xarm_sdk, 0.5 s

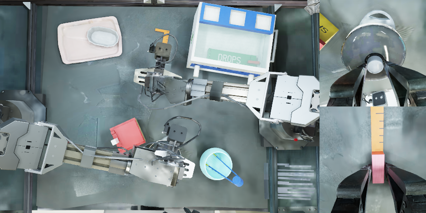R 147 -18 14, 25 -4 -97, -17 -99 0, 18. L -129 -36 91, 0 1 -100, -26 -97 -1, 24. Camera 1 -1 861, 6 -3 -100, 0 -100 3
right.set_servo_cartesian([146.6, -18.3, 13.7, -180.0, -14.6, -9.9])
right.set_gripper_position(263)
left.set_servo_cartesian([-128.6, -35.9, 90.7, -179.3, 0.3, -14.8])
left.set_gripper_position(349)

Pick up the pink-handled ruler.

right.set_servo_cartesian([145.3, -17.3, 48.4, -179.0, -14.8, -10.3])
right.set_gripper_position(0)
left.set_servo_cartesian([-128.1, -36.0, 90.7, -179.3, 0.3, -14.9])
left.set_gripper_position(132)
